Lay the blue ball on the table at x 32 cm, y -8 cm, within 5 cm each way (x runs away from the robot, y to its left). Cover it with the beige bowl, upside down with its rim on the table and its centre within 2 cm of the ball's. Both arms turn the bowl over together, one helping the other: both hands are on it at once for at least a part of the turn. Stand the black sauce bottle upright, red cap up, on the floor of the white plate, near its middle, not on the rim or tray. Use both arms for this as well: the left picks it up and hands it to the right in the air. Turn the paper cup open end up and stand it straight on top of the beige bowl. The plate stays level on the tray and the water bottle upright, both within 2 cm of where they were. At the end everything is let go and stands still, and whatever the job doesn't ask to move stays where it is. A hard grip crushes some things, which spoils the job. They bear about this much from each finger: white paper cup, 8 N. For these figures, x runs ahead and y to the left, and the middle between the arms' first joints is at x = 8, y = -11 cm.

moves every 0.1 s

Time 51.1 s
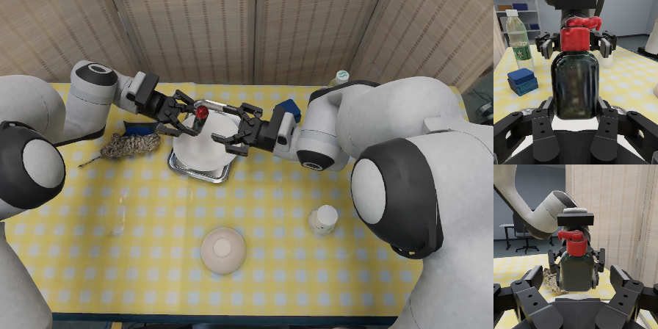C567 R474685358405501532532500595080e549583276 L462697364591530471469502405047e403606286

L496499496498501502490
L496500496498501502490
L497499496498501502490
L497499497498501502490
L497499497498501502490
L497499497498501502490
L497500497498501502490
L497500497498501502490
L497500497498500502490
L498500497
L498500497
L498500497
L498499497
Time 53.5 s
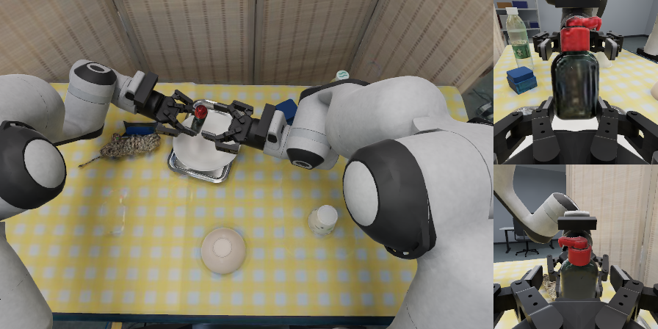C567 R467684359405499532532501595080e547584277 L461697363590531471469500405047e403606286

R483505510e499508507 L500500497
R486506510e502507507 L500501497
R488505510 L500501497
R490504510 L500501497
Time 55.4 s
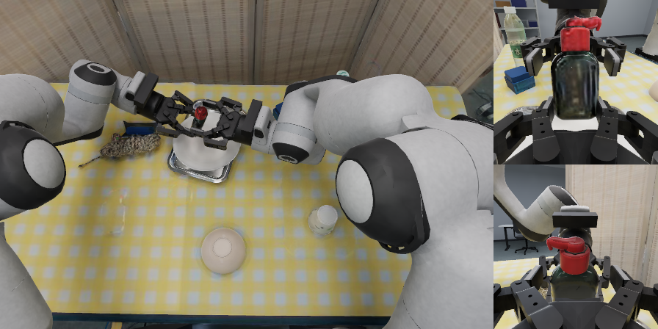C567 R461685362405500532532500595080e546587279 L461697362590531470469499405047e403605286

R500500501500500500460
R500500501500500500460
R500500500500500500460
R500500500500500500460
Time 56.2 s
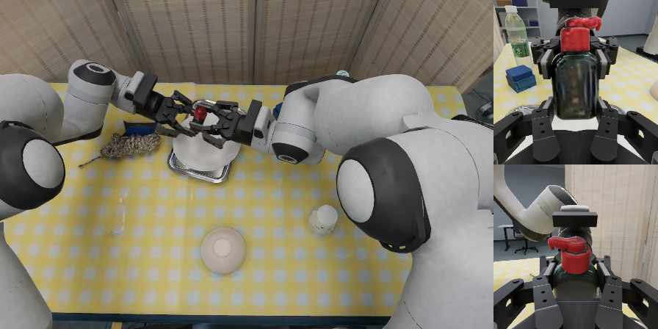C567 R460685362405500532532500595048e546587279 L461697363590532471469499405047e403605286

L502500499
L502500499
L502500499
L502500499
L502500499500501500525
L502500499500501500525
L502500499500501500525
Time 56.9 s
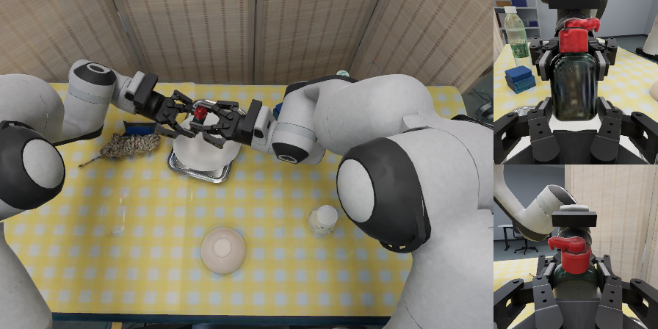C567 R461685363405501532532500595048e546587280 L461697362590531470469499405059e403605286

L501500500501501500518
R499499498 L498501502501500501509
R497498497 L497501502
R497498497 L496501502
R497498497 L496501502
R497498497 L496501502
R497498497 L496501502
R497498497 L496501502
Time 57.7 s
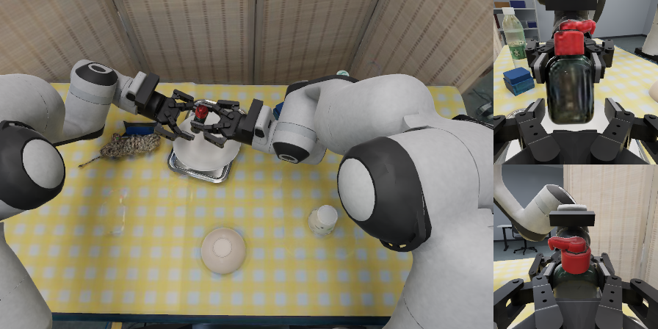C567 R461685363405500533533501595048e546587280 L462697362590531469468500405072e403605286

R498499498 L497501502
R499499498 L485496506
L474491510
L463485513
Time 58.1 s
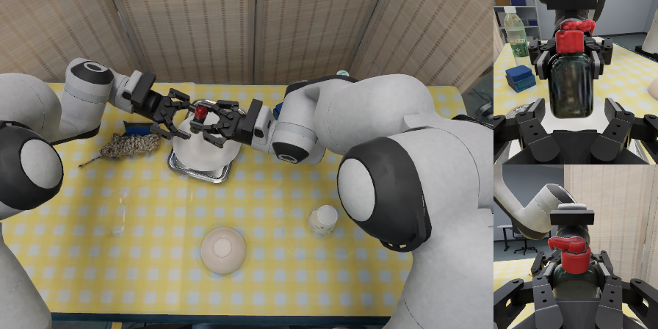C567 R461685363405500532532501595048e546587280 L459696363590533470469500405072e403605285

L457479516
L459479516
R500503498499499497490 L460479517
R500507498498499494490e502497498 L462480517497501499500
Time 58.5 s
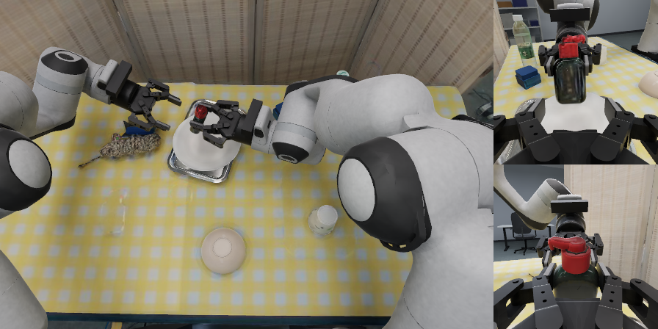C567 R461686363405501532532501595048e546587280 L445689366590534471469502405072e398605284

R500509498498499492490e502496497 L466483517497501499500
R499517499496499486490 L468487518496500499500
R501523499494500482490 L469491518496500499500
R502530499493500479490 L479497514496500498500
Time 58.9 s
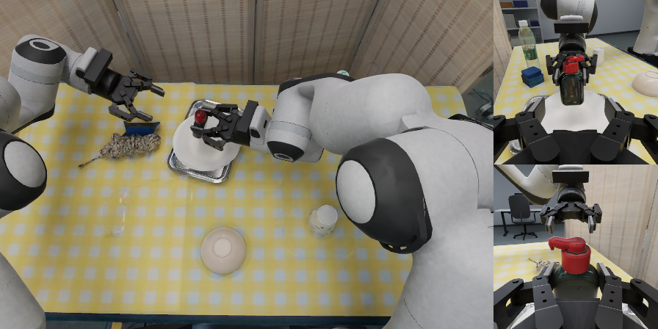C567 R461692363406514532532499595048e545587279 L435683370590534471469502405072e395608284

R501532498493500480490 L488501511497501498500
R500527498494499484490 L497504508497501499500
R500523499495499490490e497505504 L501505507497501499500
R502521501496500494490e502509508 L502504506497500499500
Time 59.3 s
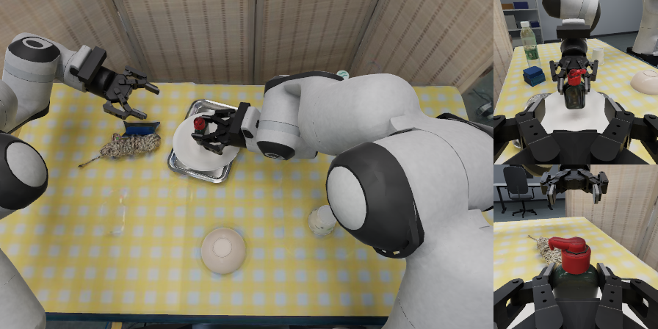C567 R460700362410530531532499595048e542587279 L432683371590533471469502405072e394610285

R503521502497500497490 L503503506497500499500
R503520503 L503502505497500499500
R503518503 L503502505497500499500
R503515504 L503502505497500499500
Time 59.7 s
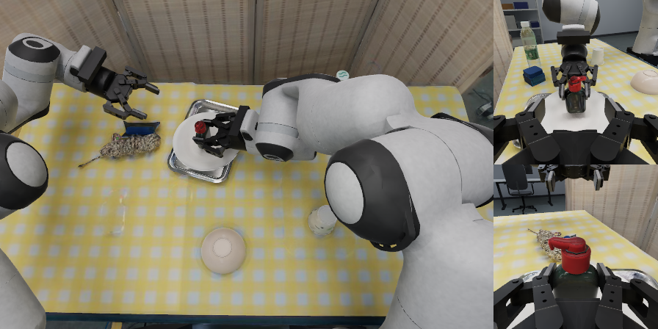C567 R460705361410532530532500595048e543589281 L432683371590533471469502405072e394611285

R502513504 L503502505497500499500
R502512503 L503502505497500499500
R502512503e511512510 L503502505
R502511503e513511509 L503502505
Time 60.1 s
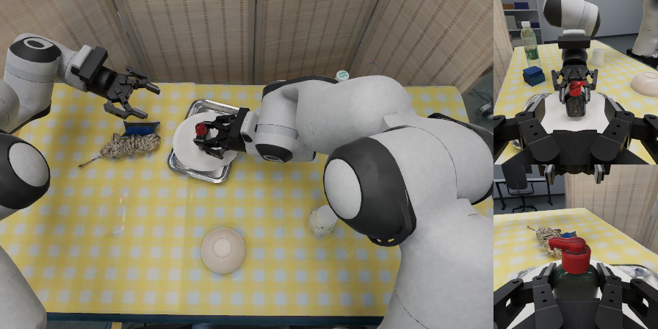C567 R460707361410532530532501595048e543591282 L432683371590532471469501405072e394612285

R502508503 L502501504
R503505504 L500500502
R503504503 L499499501
R502504502
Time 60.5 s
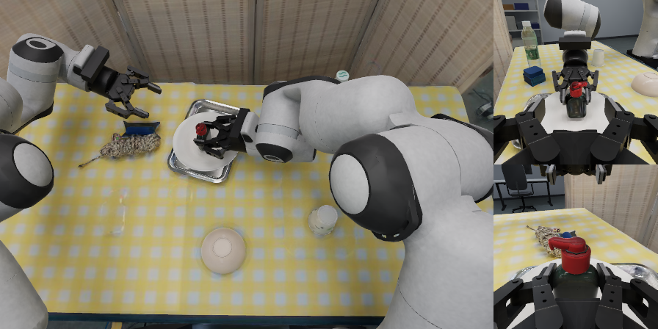C567 R460708362410531530532501595048e545592284 L433684372590531470469500405072e394614286

R502504502
R502504501
R502504502
R502504502
R502504502
R502504501
R502504501
R502504501
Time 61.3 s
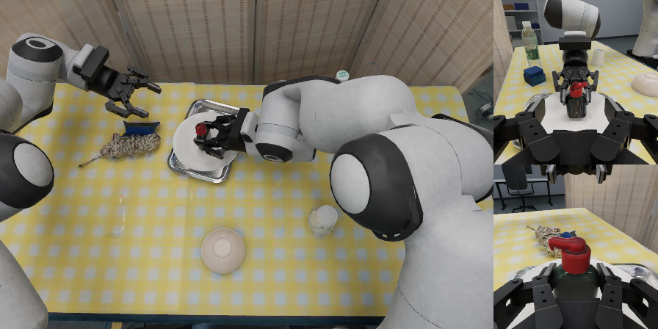C567 R460708362410531530532501595048e545592284 L433684372590531470469500405072e394614286

R502504501
R502504501
R502504501
R502504501
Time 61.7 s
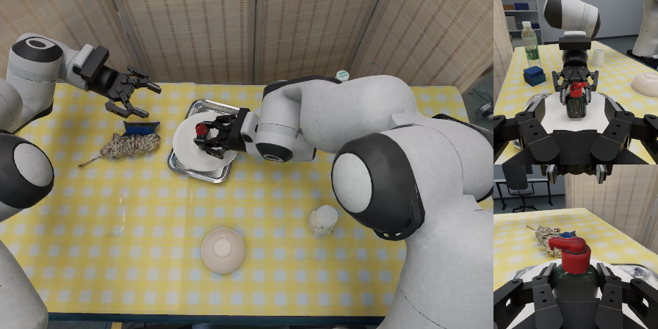C567 R460708362410531530532501595048e546593284 L433684372590531470469500405072e394614286

R502504501
R502504501
R502504500
R502504500
R502504500500501499528
